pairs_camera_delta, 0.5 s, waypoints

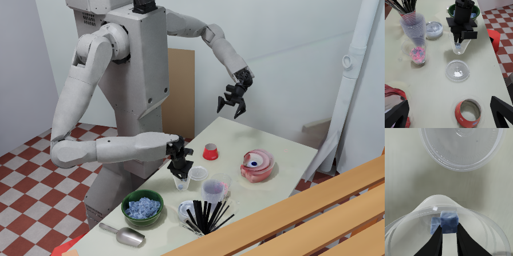R -38 231 1646, 17 77 62, 91 12 -40, 15. L 165 -69 1729, -47 83 -31, -84 -31 46, 89. Camera 1175, 0 -83 -56

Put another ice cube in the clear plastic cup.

R: position x=-1 y=+0 z=+3 rotation rx=+0.2 ry=-0.1 rz=+0.1 grip=+15 | L: position x=+0 y=+0 z=+0 rotation rx=-0.1 ry=+0.0 rz=-0.1 grip=+1
